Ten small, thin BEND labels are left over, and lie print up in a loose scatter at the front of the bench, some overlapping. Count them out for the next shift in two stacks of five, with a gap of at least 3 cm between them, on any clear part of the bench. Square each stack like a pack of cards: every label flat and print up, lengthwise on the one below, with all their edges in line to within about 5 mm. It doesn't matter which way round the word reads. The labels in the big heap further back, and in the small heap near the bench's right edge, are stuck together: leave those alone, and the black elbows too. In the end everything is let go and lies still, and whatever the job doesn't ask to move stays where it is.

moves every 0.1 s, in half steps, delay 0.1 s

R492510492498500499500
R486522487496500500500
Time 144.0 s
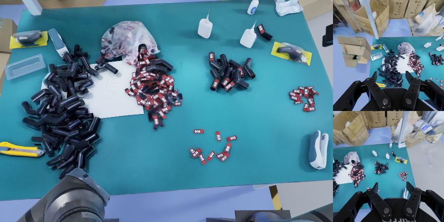C567 R589592327499590544600500501088 L408588327502588548600497503088

R468550469489500500500
R453574453485500500500
R431604433478500499500
R416628418472500499500
R400650403468500499500
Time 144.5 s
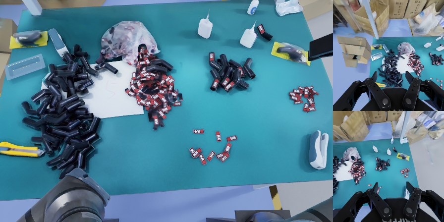C567 R583601322499592538600501501088 L408588327502588548600497503088

R391666394466500498500
R383676387463500499500
R380682383461500499500
R383680382461500499500
R386676386461500499500
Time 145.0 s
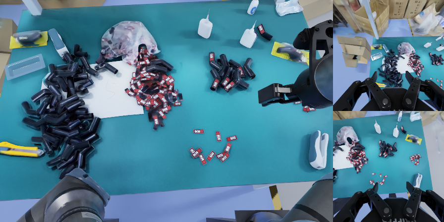C567 R566625307499598521600501501088 L408588327502588548600497503088

R399658396466500498500
R408642406470500498500
R428614425477500499500
R443590441481500498500
R463558460487500499500
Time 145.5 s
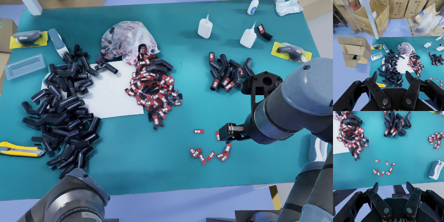C567 R551648292500600504600500501088 L408588327502588548600497503088

R478536475492500499500
R488520488
R494510493
R497506497
hold
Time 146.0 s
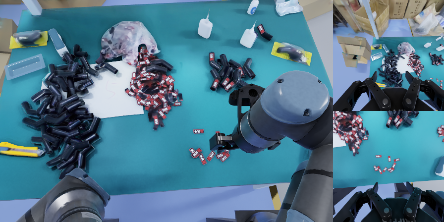C567 R548653288500600500600500501088 L408588327502588548600497503088

hold
hold
hold
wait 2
R505510509500516500460
R510522517500530500460
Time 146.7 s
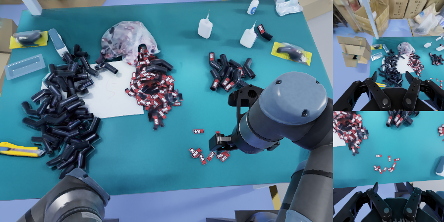C567 R547654288500600500600500500088 L408588327502588548600497503088

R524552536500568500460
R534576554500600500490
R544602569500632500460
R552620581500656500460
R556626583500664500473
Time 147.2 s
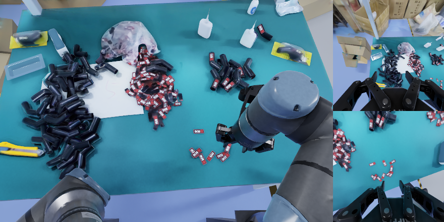C567 R551662294500600500593500463049 L408588327502588548600497503088

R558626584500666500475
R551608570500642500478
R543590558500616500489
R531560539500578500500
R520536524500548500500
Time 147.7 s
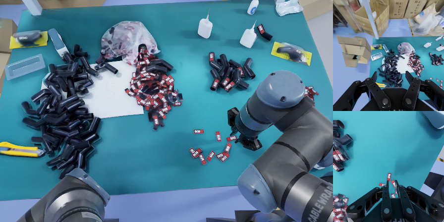C567 R558679305500600500541500409023 L408588327502588548600497503088

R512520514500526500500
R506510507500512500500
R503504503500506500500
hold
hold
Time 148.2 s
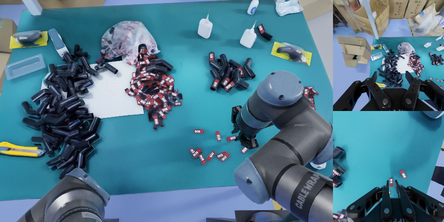C567 R560683307500600500526500403022 L408588327502588548600497503088

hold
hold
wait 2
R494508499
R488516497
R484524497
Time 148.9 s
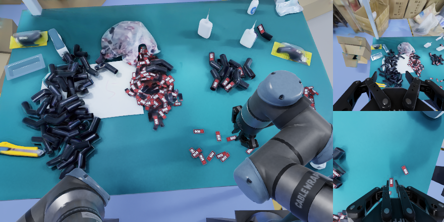C567 R560683307500600500525500403022 L408588327502588548600497503088

R483530495
R486528496
R491524496
R494518498
R498514499
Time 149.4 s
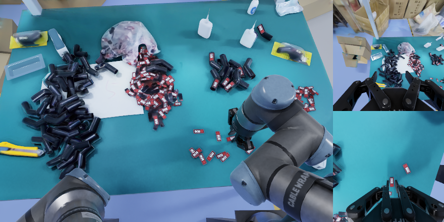C567 R558687307500600500525500403022 L408588327502588548600497503088

R498508499
R500506500
hold
hold
hold
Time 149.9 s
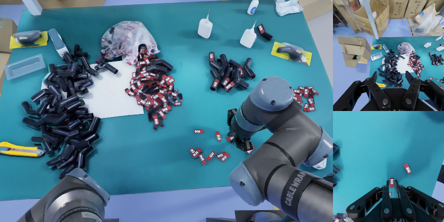C567 R558688307500600500525500403022 L408588327502588548600497503088

hold
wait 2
R500500500500500500490
R500500500500502500490
R500500500500500500490
hold
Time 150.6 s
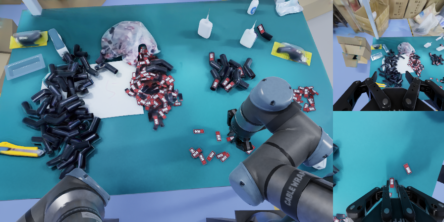C567 R558688307500600500525500403020 L408588327502588548600497503088

R500490500500500500495
R500480500
R481468503500504500500
R461458509502508501500
R405460523502522501500
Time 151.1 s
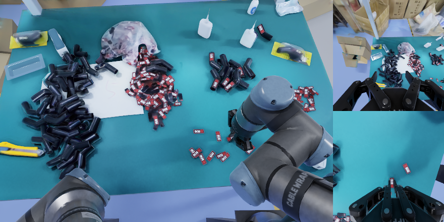C567 R557687307500600499525499403013 L408588327502588548600497503088

R356466532502532501500
R338476537500536500500
R335486536500538500500
R375492527500528500500
R417496516500518500500
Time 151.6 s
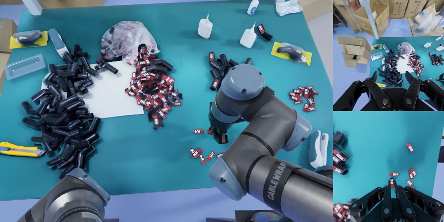C567 R539682311500600500510500401013 L408588327502588548600497503088

R450498509500510500500
R473498506
R488498503
R492498503
hold
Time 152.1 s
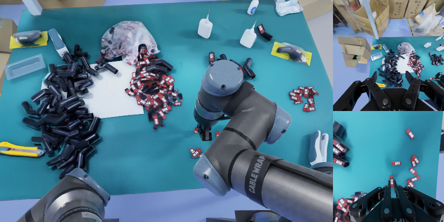C567 R531682313500600500504500400013 L408588327502588548600497503088

hold
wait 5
R503510499
R503520499500502500500
R503530499
R503536499
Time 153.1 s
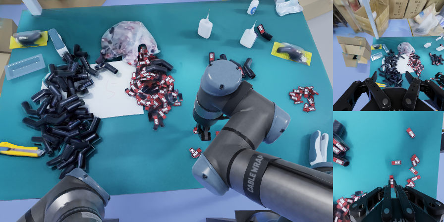C567 R530682313500600500504500400013 L408588327502588548600497503088

R502532501
R500526500
R500518500500502500510
R500512500500502500510
R500506500500502500510
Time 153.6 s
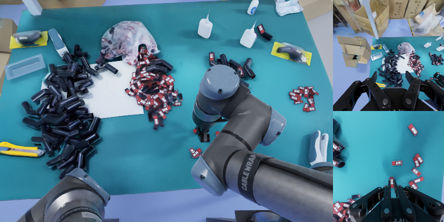C567 R530687313500600500503500400013 L408588327502588548600497503088

R500504500500502500510
R501502498500502500506
hold
hold
hold
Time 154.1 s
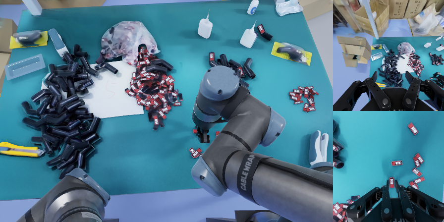C567 R530687313500600500502500400023 L408588327502588548600497503088

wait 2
R499492502
R499484502
R508474492502492501500
R514464487504484502500
R544466458509456504500
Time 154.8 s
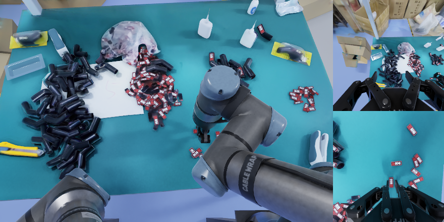C567 R531686313500600500503500400023 L408588327502588548600497503088

R574472429514432504500
R600484404517408505500
R618492387521392507500
R611500393519398506500
R599504407517410507500
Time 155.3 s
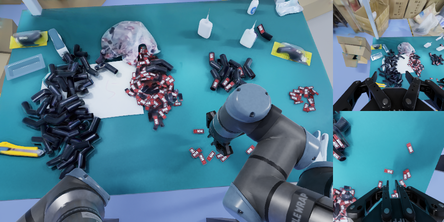C567 R542682302496600506537507408023 L408588327502588548600497503088

R569508436513436506500
R543506460507460503500
R525506478504478502500
R512504488502488501500
R507502494
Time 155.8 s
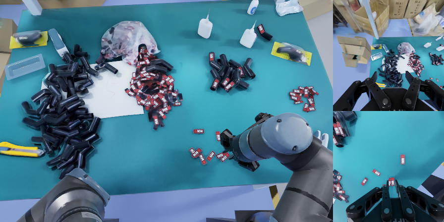C567 R552682292491599510564514425023 L408588327502588548600497503088

R503500497
hold
hold
hold
hold
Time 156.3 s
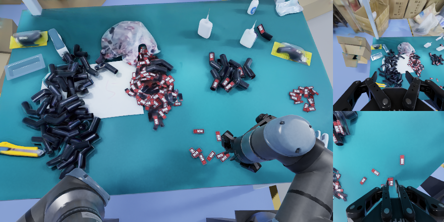C567 R552682292490599510566514426023 L408588327502588548600497503088

hold
R499508502
R497518503502502501500
R496524505
R497530503
R497528503
R497524501
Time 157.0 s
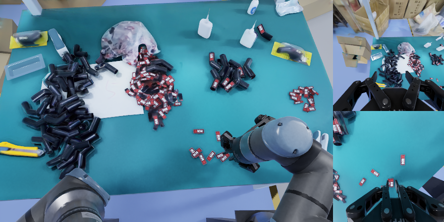C567 R552685292490599511565515426023 L408588327502588548600497503088

R497518501
R499514502
R500510500
R500506500
hold
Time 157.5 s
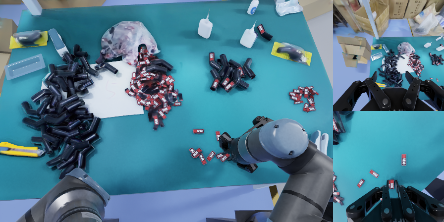C567 R552687292490599511565515426023 L408588327502588548600497503088

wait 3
R500500500500504500500
hold
R500500500500504500490
R500500500500500500490
R500500500500500500490
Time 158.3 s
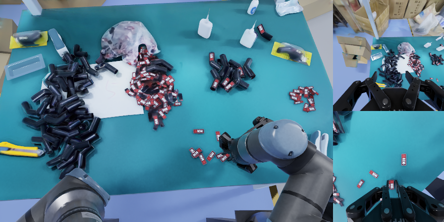C567 R552688292490599511564515425023 L408588327502588548600497503088

hold
R500490500500498500494
R500482500
R492468508498506499500
R482456516496514498500
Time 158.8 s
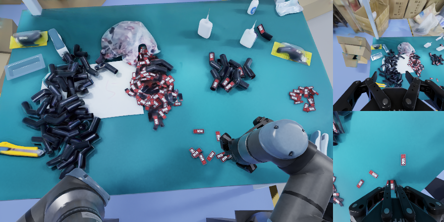C567 R552687292491599511565515425013 L408588327502588548600497503088

R457458545493540497500
R432464571486566496500
R409476596481588494500
R393486613477604492500
R399494609480598491500
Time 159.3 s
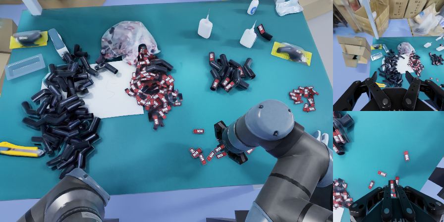C567 R545681299495600508545509411013 L408588327502588548600497503088

R408500598483588493500
R436502568487562494500
R460504544493540497500
R478502525496522498500
R490502513498512499500
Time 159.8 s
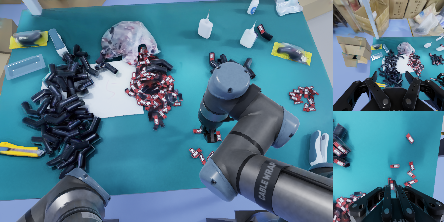C567 R533681312500600501507501400013 L408588327502588548600497503088

R495500507
R498500504
hold
hold
hold
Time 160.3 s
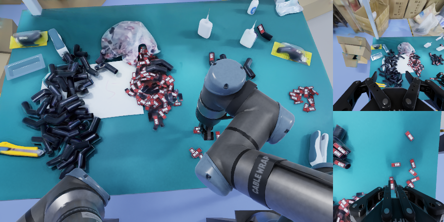C567 R532681313500600500503500400013 L408588327502588548600497503088

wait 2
R500510500
R500520500500496500500
R500528500
R501534498
R501530498
R501526498
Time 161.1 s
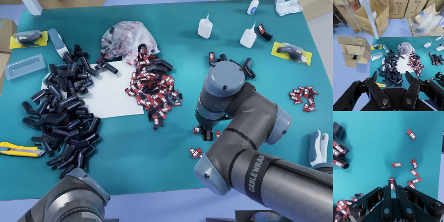C567 R532684313500600500504500400013 L408588327502588548600497503088

R501518498500500500510
R501512498500500500510
R501508498500500500510
R501504498500500500510
R500504500500500500506
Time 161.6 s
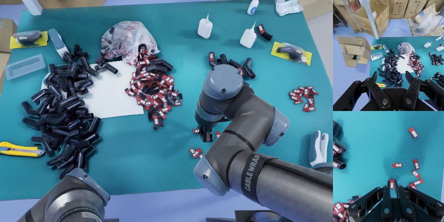C567 R532686313500600500504500400020 L408588327502588548600497503088

R500502500
hold
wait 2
R500492500
R500486500
R510478487500494500500
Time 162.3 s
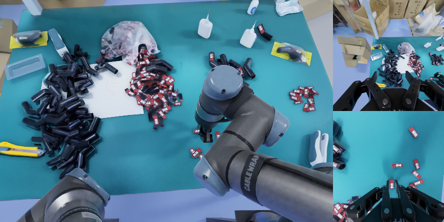C567 R532686313500600500504500400023 L408588327502588548600497503088

R520468474500486500500
R551472433500466500500
R583480394500448500500
R594490382500442500500
R597498381500440500500
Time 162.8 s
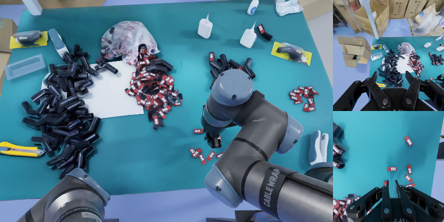C567 R537683306500600500516500401023 L408588327502588548600497503088

R573504412500454500500
R549504441500470500500
R527504468500482500500
R513502484500492500500
R506500492
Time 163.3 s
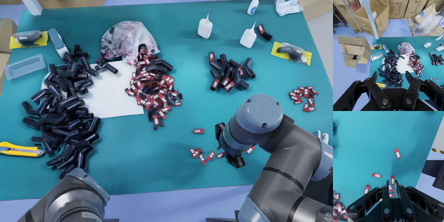C567 R548683294500600500537500407023 L408588327502588548600497503088

R502500496
hold
hold
hold
hold
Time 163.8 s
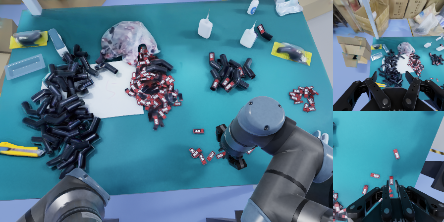C567 R548683293500600500538500407023 L408588327502588548600497503088

R499508502
R499518502
R499524502
R500530500
R500528500
R500524500
R500518500
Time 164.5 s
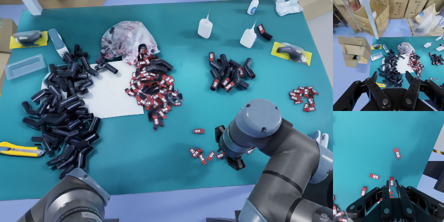C567 R548686293500600500538500407023 L408588327502588548600497503088

R500514500
R500510500
R500506500
hold
hold
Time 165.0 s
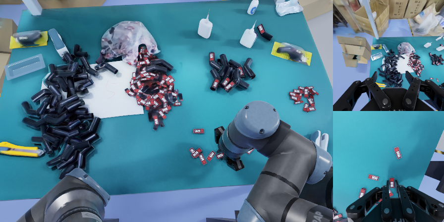C567 R548688293500600500538500407023 L408588327502588548600497503088

hold
hold
R500500500500500500490
R500500500500500500490
R500500500500500500490
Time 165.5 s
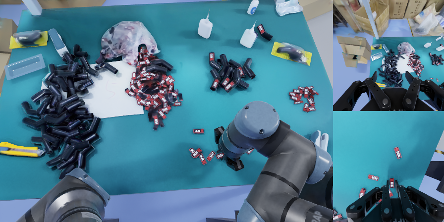C567 R548688293500600500538500407023 L408588327502588548600497503088

hold
R500490500500500500494
R500478500
R490464513500506500500
R475450528500512500500
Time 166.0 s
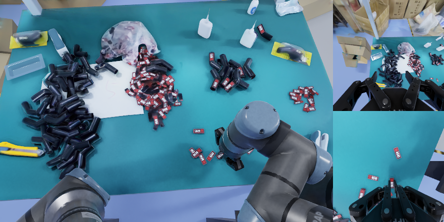C567 R548688293500600500538500407013 L408588327502588548600497503088

R440452568500534500500
R409458607500552500500
R397472619500560500500
R395484623500562500500
R420492594502546501500
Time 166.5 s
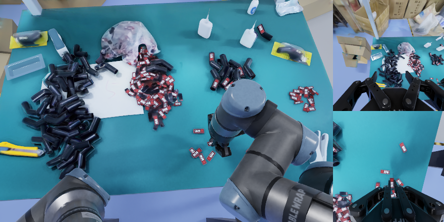C567 R539681303500600500520500402013 L408588327502588548600497503088

R447498562502532501500
R471500538500518500500
R485500520500508500500
R493498510
R498498506
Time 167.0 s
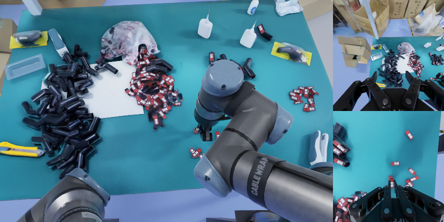C567 R531681312500600500504500400013 L408588327502588548600497503088

R498498504
hold
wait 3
R501510498
R501520498
R501528498
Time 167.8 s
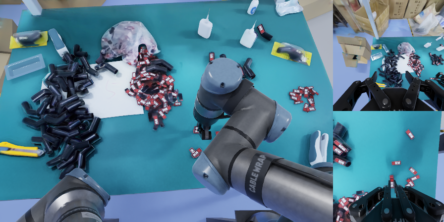C567 R531681313500600500504500400013 L408588327502588548600497503088

R501534498
R501530498
R501526498
R501518498500502500510
R501512498500502500510
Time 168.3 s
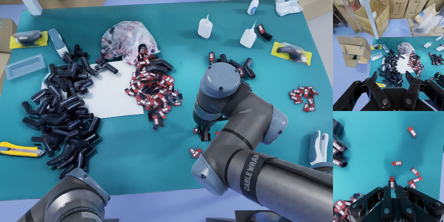C567 R531685313500600500504500400013 L408588327502588548600497503088

R499508497500502500509
R498504499500502500509
R498504499500500500506
hold
hold
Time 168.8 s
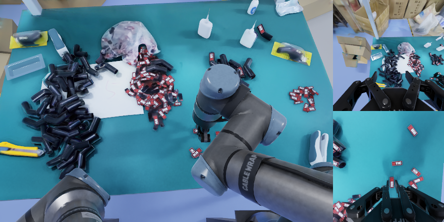C567 R531686313500600500503500400023 L408588327502588548600497503088

hold
R500494500
R500486500
R506478492500490500500
R506468485500482500500
R518470458502448501500
R528476434500418500500
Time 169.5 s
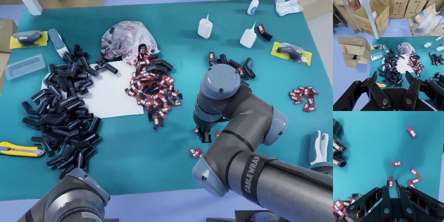C567 R531684312500600500507500400023 L408588327502588548600497503088

R542488407500388500500
R549496391500366500500
R546502398500374500500
R541504409500388500500
R529504436500422500500
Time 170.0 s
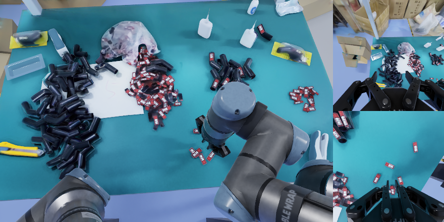C567 R536682299500600500558500418023 L408588327502588548600497503088

R519504460500450500500
R511502479500472500500
R507500490500486500500
R504500495500494500500
hold
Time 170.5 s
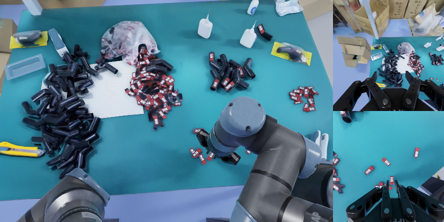C567 R539683293500600500578500437023 L408588327502588548600497503088

hold
hold
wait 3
R499508502
R499516502
R499524502
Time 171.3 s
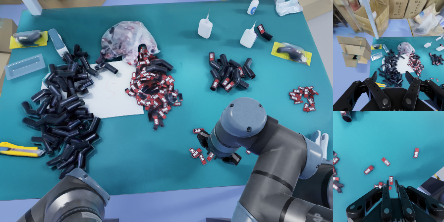C567 R539683292500600500578500438023 L408588327502588548600497503088

R500530500
R500528500
R500526500
R500520500
R500514500
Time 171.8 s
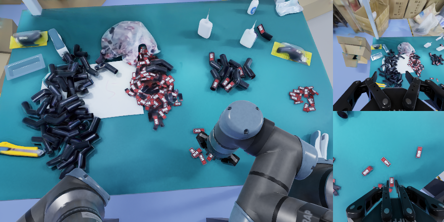C567 R539687293500600500578500437023 L408588327502588548600497503088

R500510500
R500506500
hold
hold
hold
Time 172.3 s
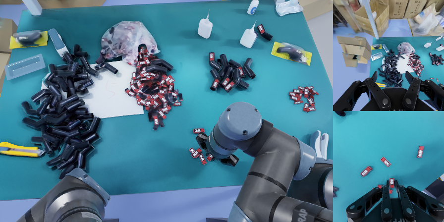C567 R539688293500600500578500437023 L408588327502588548600497503088

hold
hold
R500500500500500500490
R500500500500500500490
R500500500500500500490
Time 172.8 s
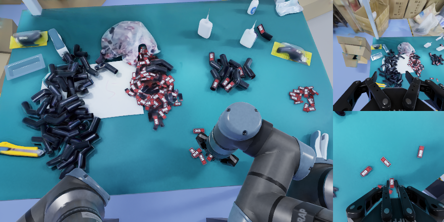C567 R539688293500600500578500437023 L408588327502588548600497503088

hold
R500488500500500500494
R500476500
R497460507500508500500
R491446516500518500500
